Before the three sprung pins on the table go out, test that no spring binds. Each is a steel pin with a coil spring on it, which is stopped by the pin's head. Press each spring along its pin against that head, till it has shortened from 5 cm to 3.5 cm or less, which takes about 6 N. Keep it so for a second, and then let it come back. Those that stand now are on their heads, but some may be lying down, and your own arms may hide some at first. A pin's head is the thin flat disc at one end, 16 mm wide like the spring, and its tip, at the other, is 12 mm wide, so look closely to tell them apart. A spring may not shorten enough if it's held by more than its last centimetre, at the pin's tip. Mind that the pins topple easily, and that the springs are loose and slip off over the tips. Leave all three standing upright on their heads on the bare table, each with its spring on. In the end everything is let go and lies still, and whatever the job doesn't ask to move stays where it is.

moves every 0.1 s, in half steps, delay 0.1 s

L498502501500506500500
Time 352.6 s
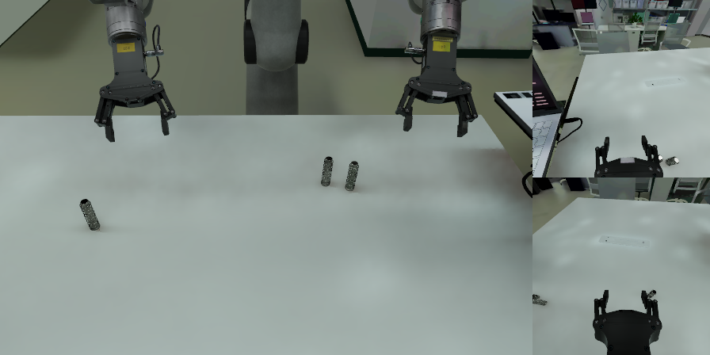C543 R456589367516557419402502482070e426582491 L564589368487557419401498514069e595578492

L497504502502510499500
L496510505502520496500
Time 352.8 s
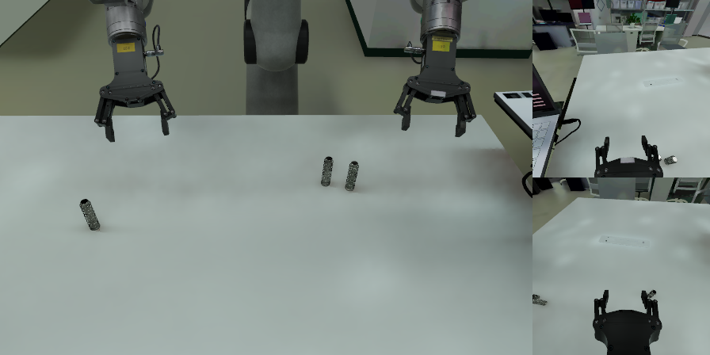C543 R456589367516557419402502482070e426582491 L563589368484557419402497517069e597578492

L493512507502530496500e585450490
Re480492498 L494516509503534493500e595436487
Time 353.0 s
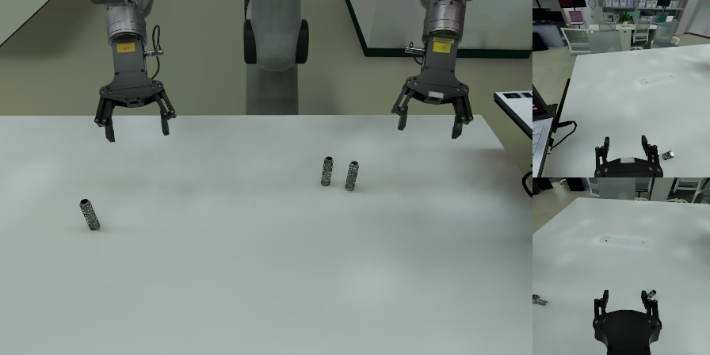C543 R456589367516557419402502482070e426582491 L562590369477558421403497526069e602575491

Re477490497 L492520510504534491500
R493504500 L487522513505534492500
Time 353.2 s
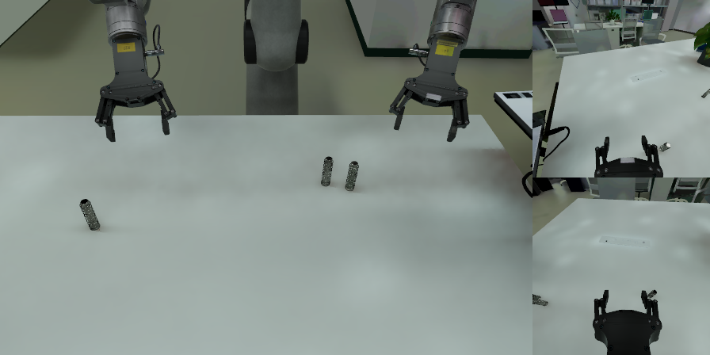C543 R456589367516557419402503482070e424582491 L560592370469559425407499538069e611568490

R492506498 L487524513505534492500
R477514497 L487526513503536493500
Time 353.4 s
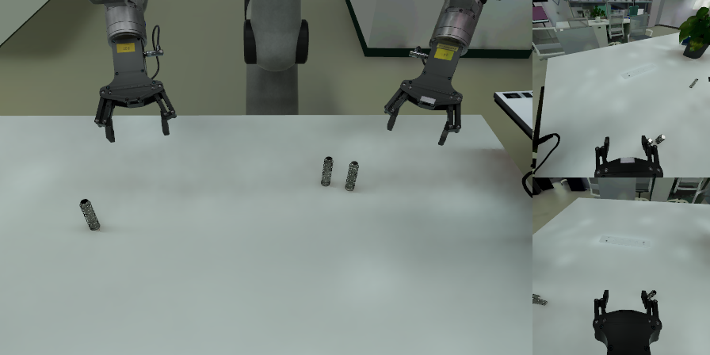C543 R456589367517557419402502481070e423581491 L558594372461561431413500549069e617563488

R467520496498500501500 L485526514503536493500
R455530495e448470518 L487526513503534493500
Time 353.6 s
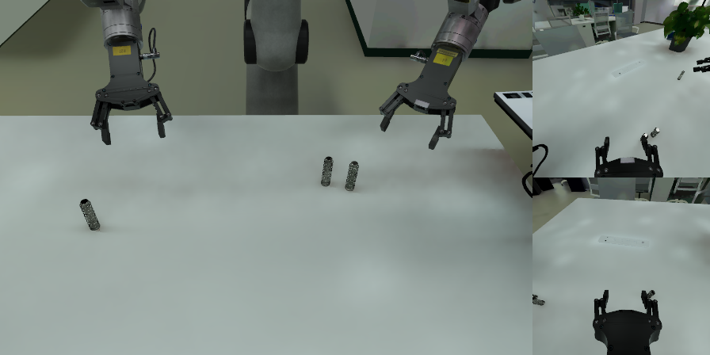C543 R454590367517556419402502481070e421580492 L556596373453562437420500560069e621559486

R447536495498502501500e445468517 L484524512504534495500
R440538494498502504500 L484526512504534495500
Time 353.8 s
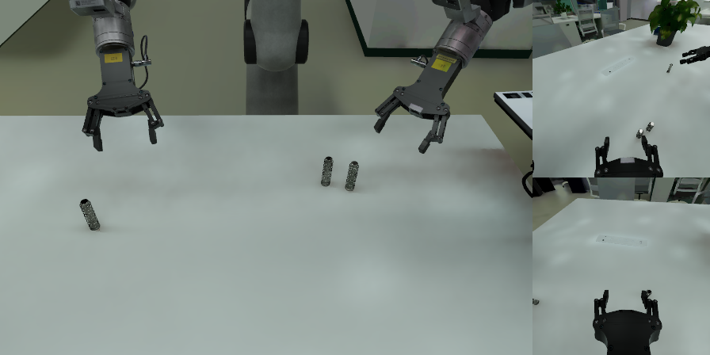C543 R450593366517555418402502481070e417578493 L553599375446564445429501570069e623555483

R444540497 L485524509503534493500
R461526498 L493514504502520496500
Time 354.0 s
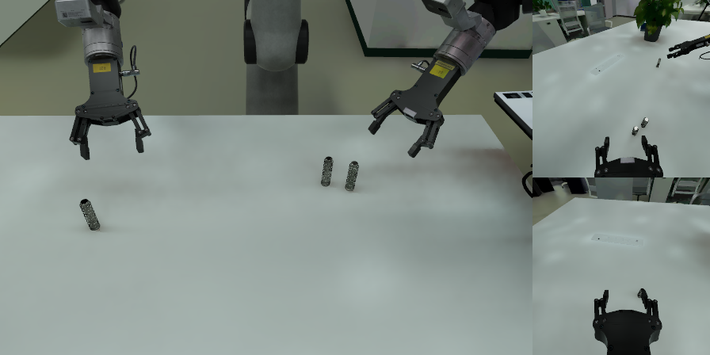C543 R445597365517554418402501481070e413575495 L551602377441565453438501579069e625553479

R467522496500502500500 L494508501501516497500
R469522495 L491512508501522497500
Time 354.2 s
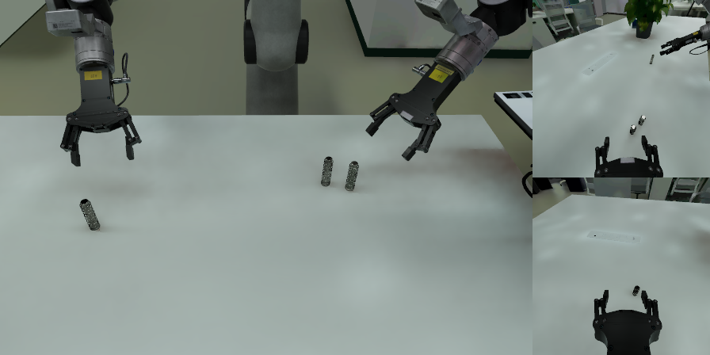C543 R442599365516555418402501481070e412574496 L551603377439566457443501582069e625553477

R465526496498502501500 L491514505502520496500
R475516497 L496508500502512499500
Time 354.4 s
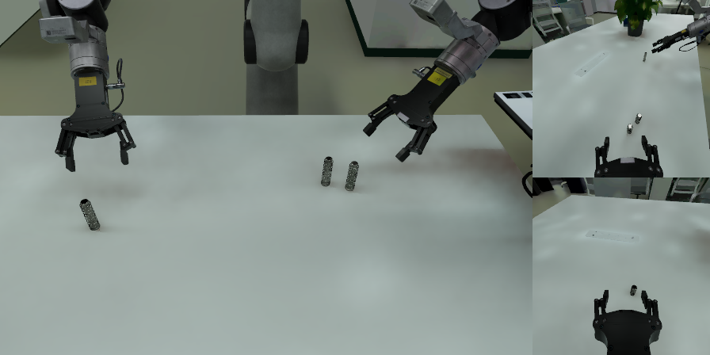C543 R439602364517554417402501480070e411573496 L549604379436567463451501587069e625552475

R480512498 L493506500500512500500
R482510497 L495508503502514499500
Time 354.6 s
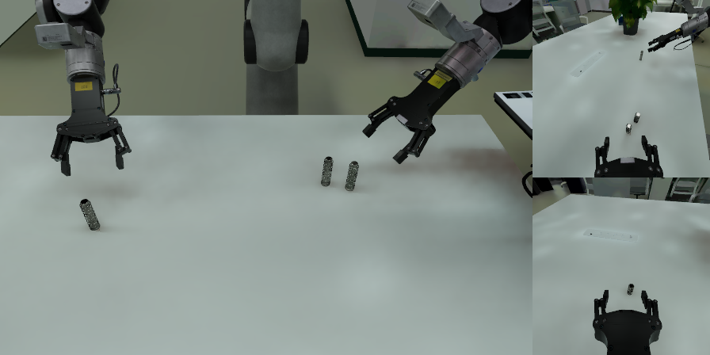C543 R437603364517554417402500480070e410573497 L549605379435568465453500589069e624552473

R482510497 L493506504502514499500
R482510497 L494504501501512497500
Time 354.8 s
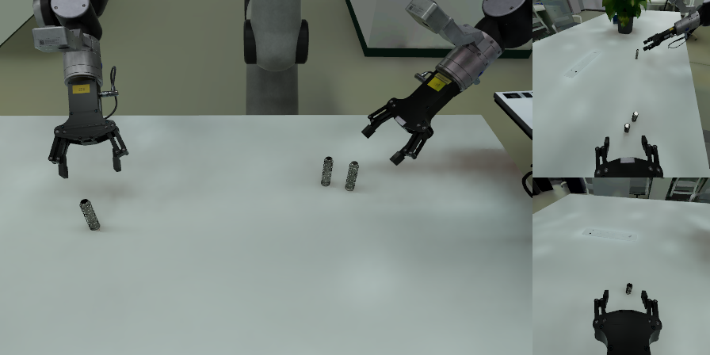C543 R436604364517554417402500480070e410572497 L548606379433568470459500591069e624552471

R482508497 L494506501501512497500
R487504498 L496504500500506500500
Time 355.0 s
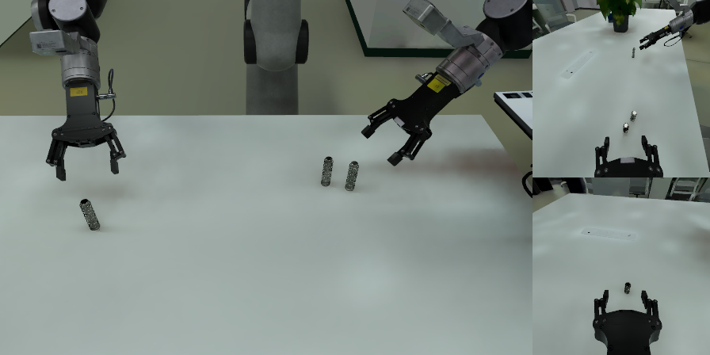C543 R435605364517554417402500480070e409572497 L548606380433569472462500593069e624552470

R487504498 L496504500500506500500
R486506497497502499500 L495506503502510499500
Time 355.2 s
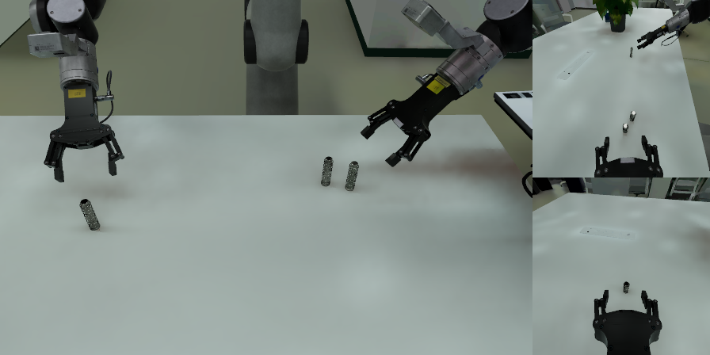C543 R434606364517554417402500480070e409572497 L548607380432569475465500594069e623552469

R487506498 L496504500502508499500
R493502500
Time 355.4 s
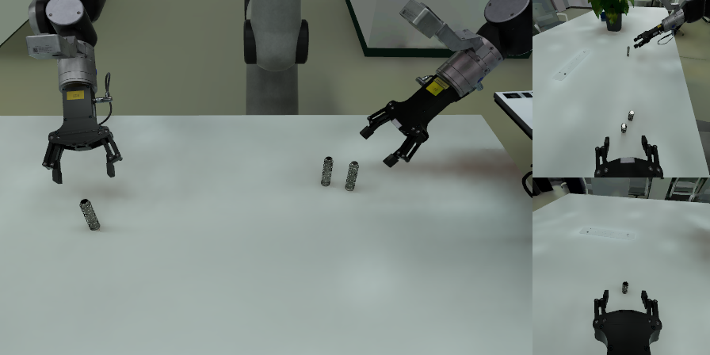C543 R433607364517553417402500480070e409572497 L547607380432570478468500595069e623552468

R495498499
R495498499
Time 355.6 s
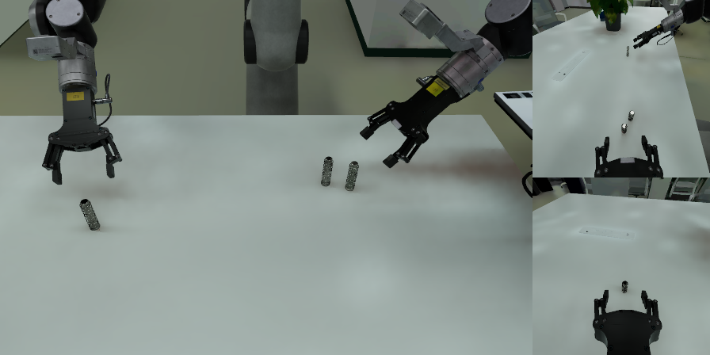C543 R433607364517553417402500480070e409572497 L547607380432570478469500595069e623552467

R495498499
R495498499
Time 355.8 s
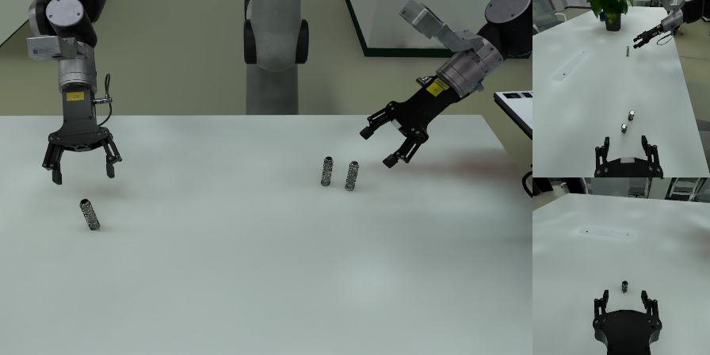C543 R433607364517553417402500480070e409572497 L547607380432570478469500595069e623552467

hold
hold
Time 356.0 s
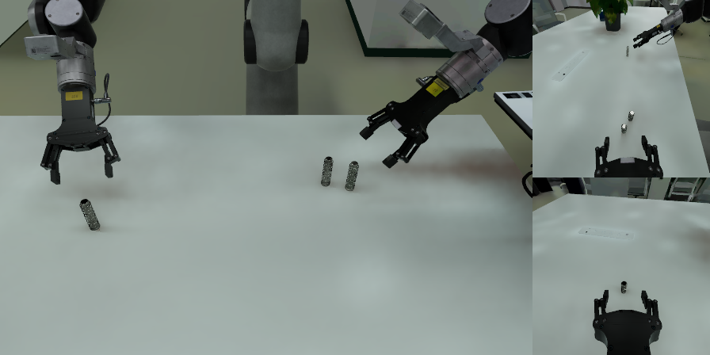C543 R432607363516553417402500481070e408571497 L547607380432570478469500595069e623552467

hold
hold
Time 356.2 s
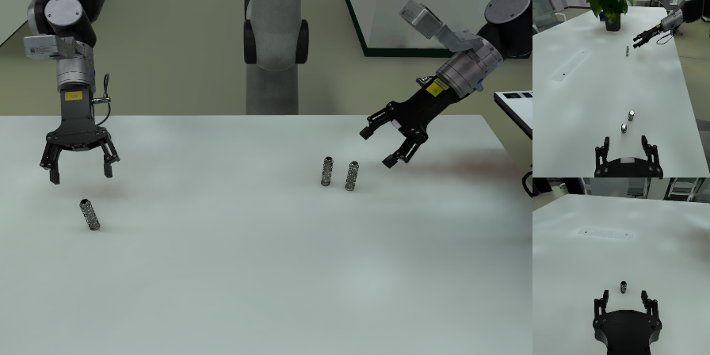C543 R432607363516553416402500481070e408571497 L547607380432570478469500595069e623552467

hold
R506508487500500500466 L488508496500500500467
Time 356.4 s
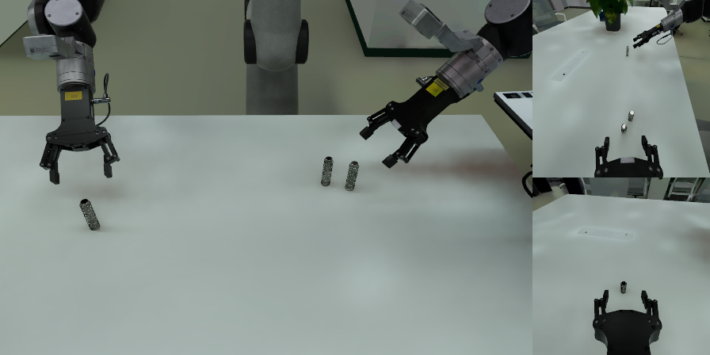C543 R432607363516553416402500481070e408571497 L547607380432570478469500595069e623552467

R509514473500500500466 L474516492500500500467
R508510467500500500476 L469520491500500500477
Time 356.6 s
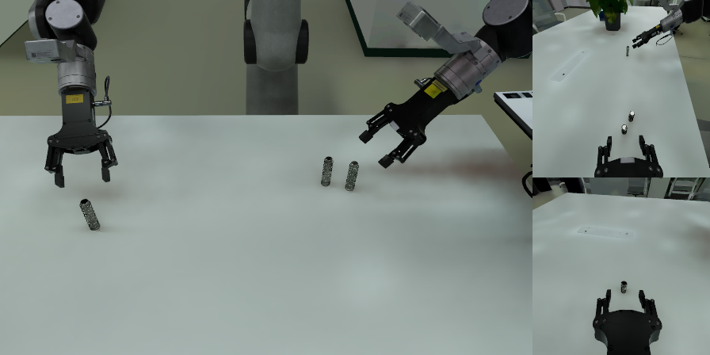C543 R432608362516553417402500481051e408572496 L545608380432570478469500595050e622553466

R507508470498500501494 L473518491500500500494
R506506475 L479514492
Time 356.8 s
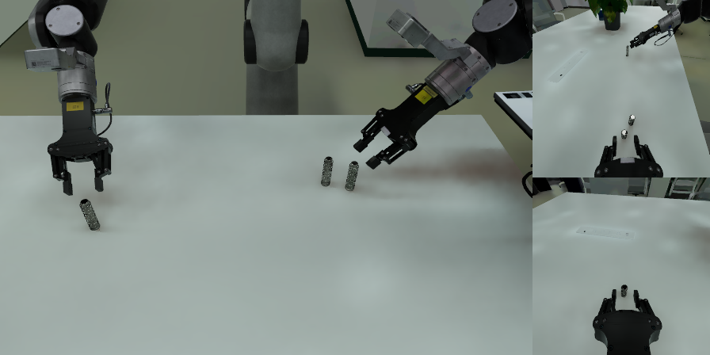C543 R433609360516553417402500481037e409573493 L543610379432570478469500595037e620554465

R506506482 L484510493
R504504484 L488508496
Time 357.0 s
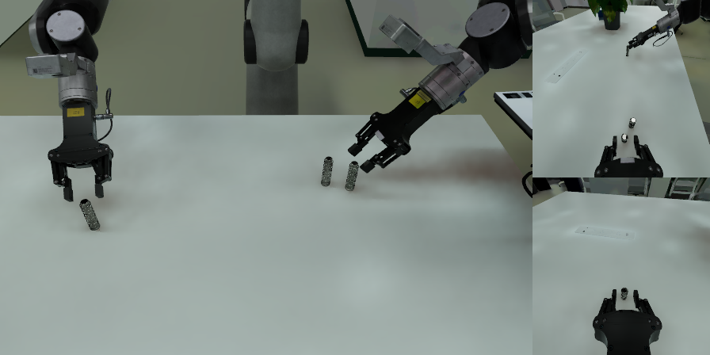C543 R434611357516553417402500481037e410573491 L540612378432570478470500595037e619556464

R505504485 L490508495
R504500488 L492506495
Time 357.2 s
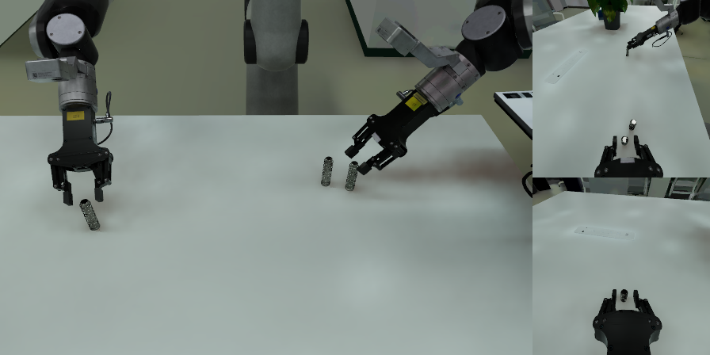C543 R434612356516553417402500481037e410574490 L539613378432570478470500595037e618556463

R504502488 L492506495
R504504488 L491508496
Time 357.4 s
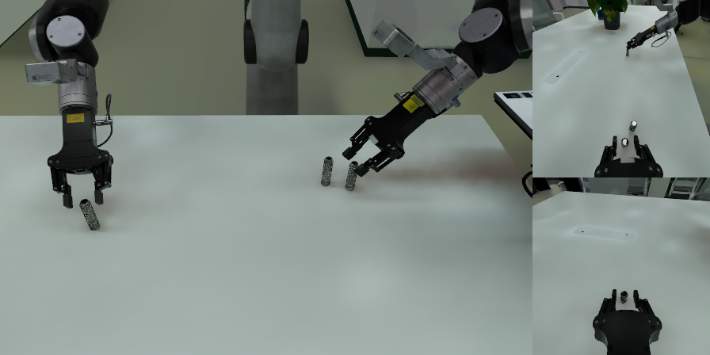C543 R434612355516553417402500481037e410574489 L538613377432570478470500595037e617557463

R504502491 L492506498
R504498495499500498463 L497504499500498500464
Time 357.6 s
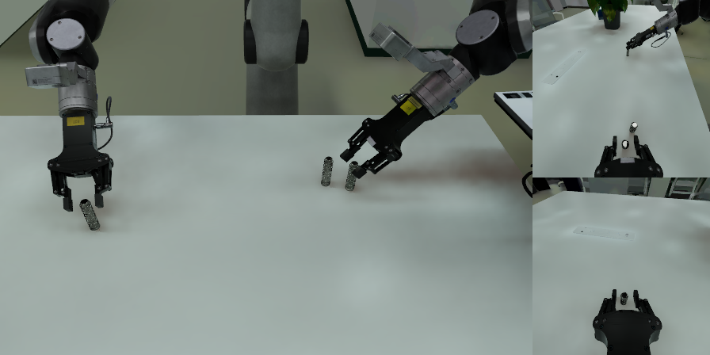C543 R434613354516553417402500481037e410574488 L537614377432570478470500595037e616557462

R503498498499500498463 L501502497500498500464
R503498498500500500476 L502500499500500500476
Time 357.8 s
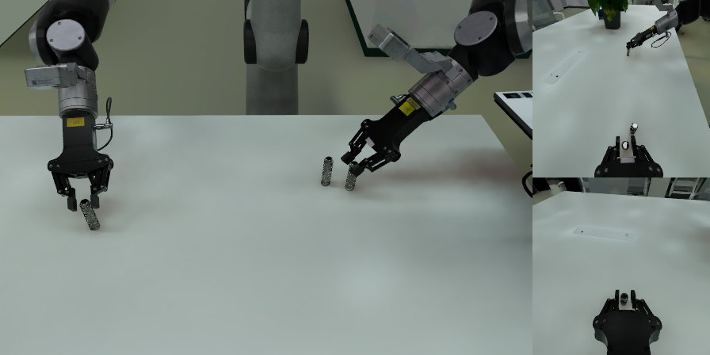C543 R434613354516553417402500481020e411574488 L537614377432570478469500595020e616558462

R501498497500500500485 L502498499500500500486
R501498497500500500485 L502500499500500500486
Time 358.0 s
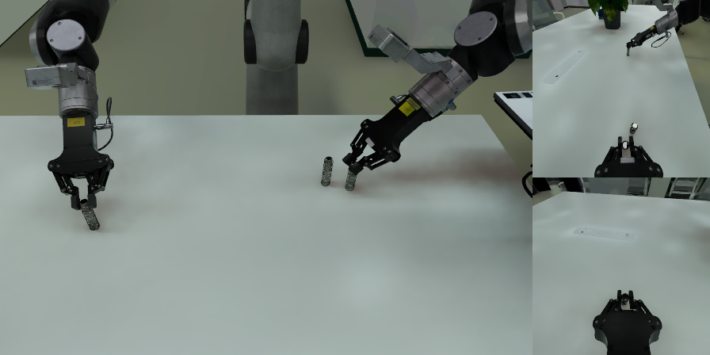C543 R434613354516553417402500481016e411574488 L537614377432570478469500595015e616558462

R502498499500500500485 L500500500500500500486
hold
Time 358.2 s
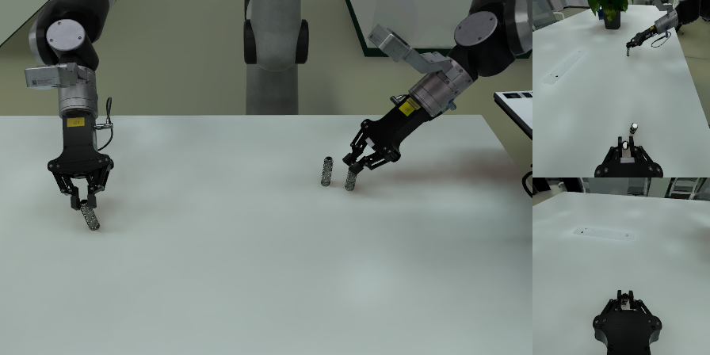C543 R434612354516553417402500481016e411574487 L537614377432570478469500595015e616558462

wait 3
R500508500 L500508500
R500516500 L500514500
R500514500 L500514500
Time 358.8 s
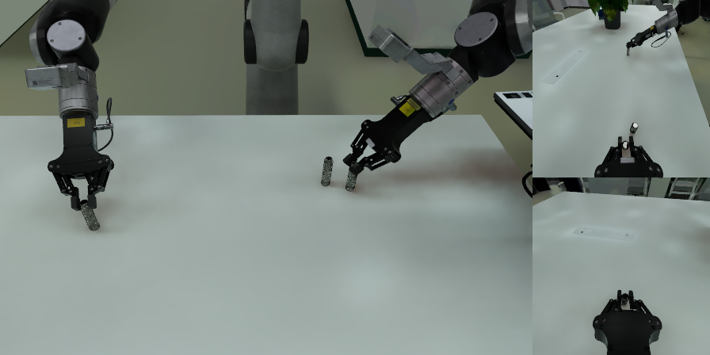C543 R434613354516553416402500481016e411575487 L537615377432570478469500595015e616558462

R501514502 L499516503
R501516502 L499518503
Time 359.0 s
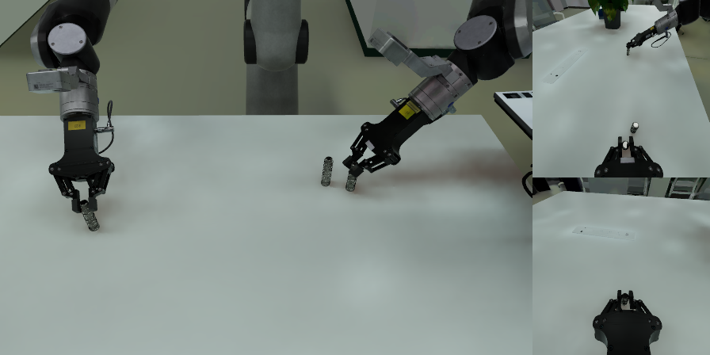C543 R434614353516553416402500481016e411575487 L537616376432569478469500595015e616558462

R501520502 L499520503
R501520502 L499518503
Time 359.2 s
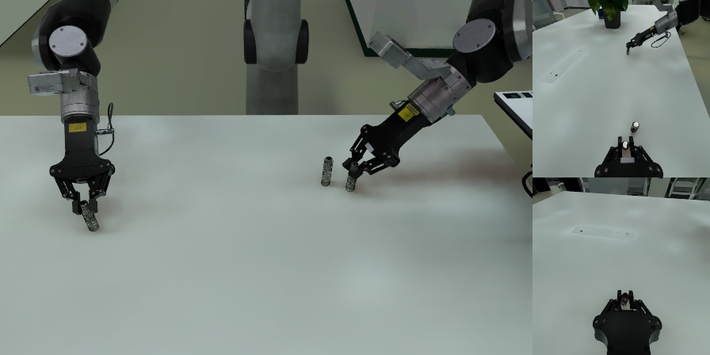C543 R434615353516552416402500481016e411575487 L537617376431569478469500595015e615559462

R502520503 L499518503
R500516504 L500516504
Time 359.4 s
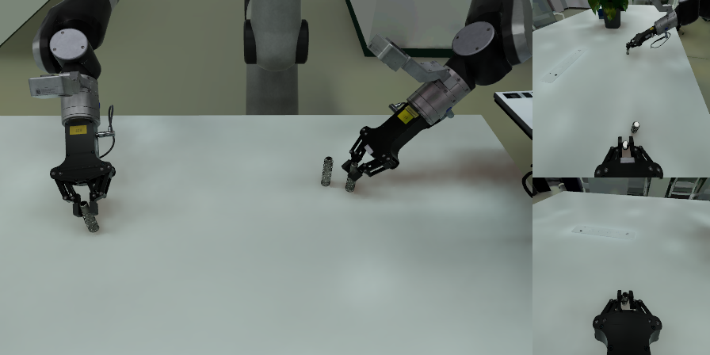C543 R434616353516552416402500481016e412575487 L537617376431569478469500595015e615559462

R500512504 L500512504
R500510504 L502510503
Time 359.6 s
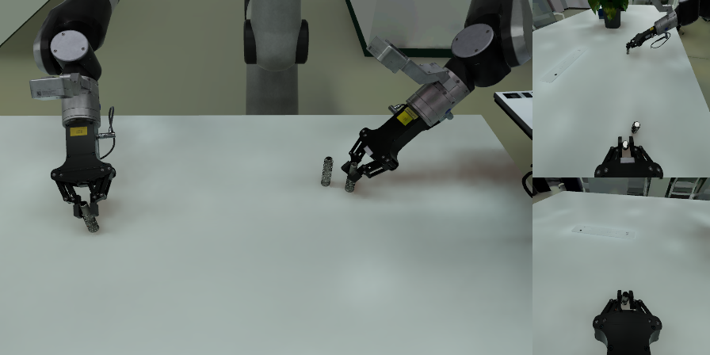C543 R434616353516552416402500481016e412575487 L537618376431569478469500595015e615559462

R500510504 L503510505
R500510504 L503510505
R500510504 L500510504
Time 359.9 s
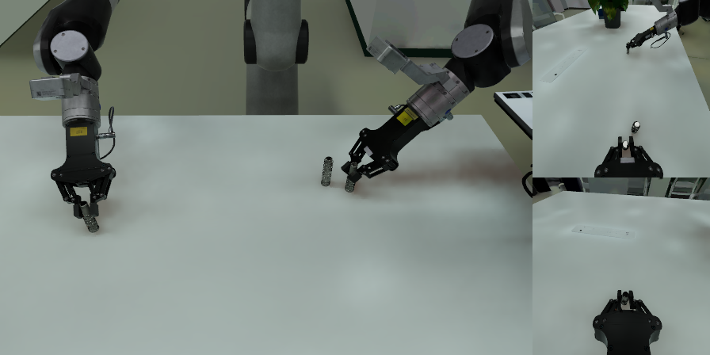C543 R434616353516552416402500481016e412575487 L537618376431569478469500595015e615559462

R500508504 L500508504
R500506504 L502506503
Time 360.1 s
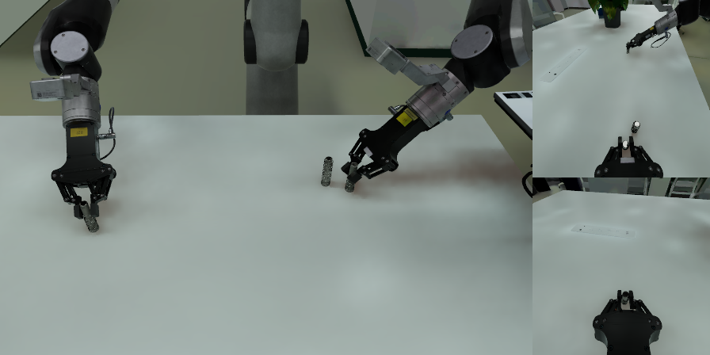C543 R434617353516552416402500481016e412575487 L537619376431569478469500595015e615559462

R500504504 L502504503
R502504503 L502504503
R501504502 L501502502
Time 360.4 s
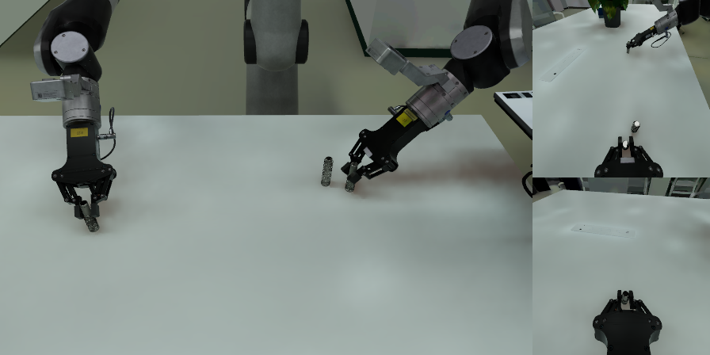C543 R434617353516552416402500481016e412575487 L537619376431569478469500595015e615559462

L501502502
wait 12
R500492500 L501494502
R500484500 L501486502
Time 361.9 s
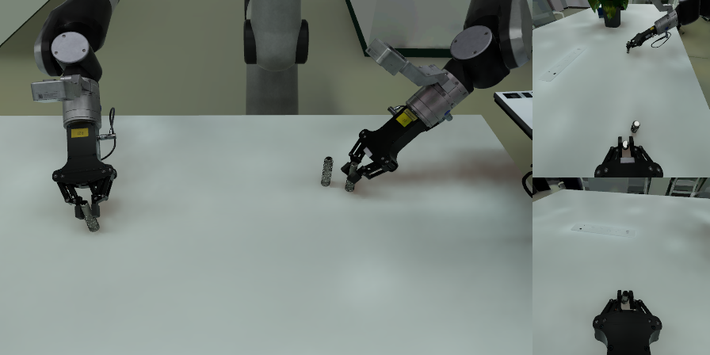C543 R434617354516553416402500481016e412575487 L537619377432569478469500595015e615559462

R499476498 L500478500
R496472498 L501472497
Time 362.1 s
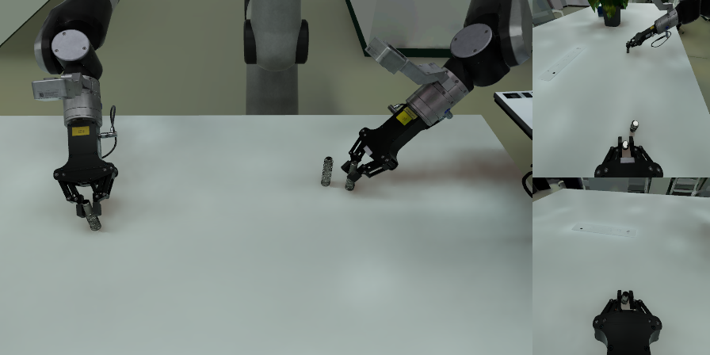C543 R435616354516553417402500481016e412575487 L537618377432570478469499595015e615559462

R495472496 L500472496
R495474496 L500476496
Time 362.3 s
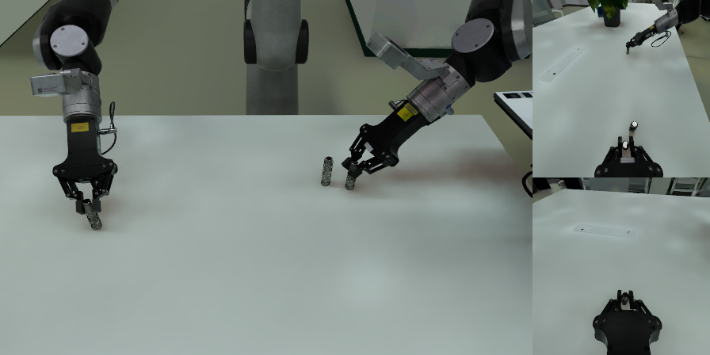C543 R435615354516554417402500481016e411575487 L537617377432570479469499595015e616558462

R494478494 L499480494
R493482493 L499484494
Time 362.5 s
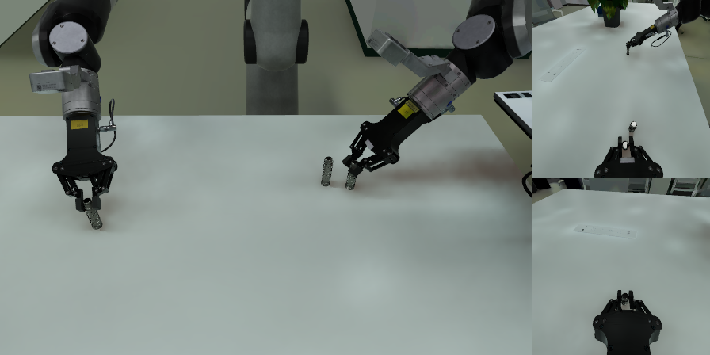C543 R435614355516554417402500481016e411575488 L537616378432570479469499595016e616558462

R495484491 L499486494
R495484491 L499488494
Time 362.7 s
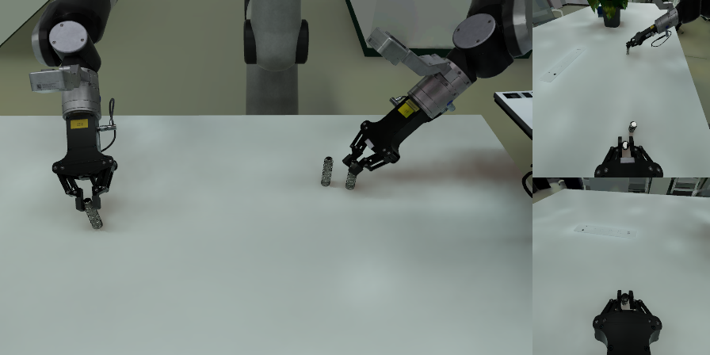C543 R435614355516554418402500481016e411575488 L537615378432570479469499595016e616558462

R493484493 L498488492
R493484493 L498488492
R496486493 L499490494
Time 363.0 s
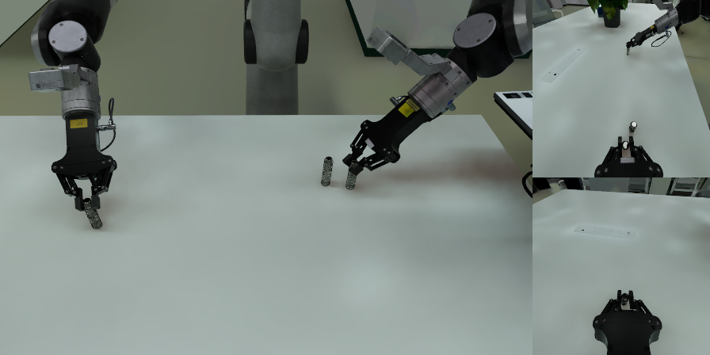C543 R435614355516554417402500481016e411575488 L537615378432570479469499595016e616558462

R499490494 L498492497
R500492496 L499494498
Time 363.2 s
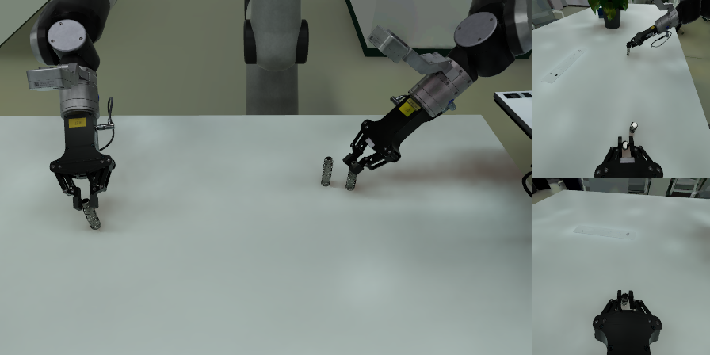C543 R435613354516554417402500481016e411575488 L537614377432570478469499595016e616558462

R499494498
R499496498
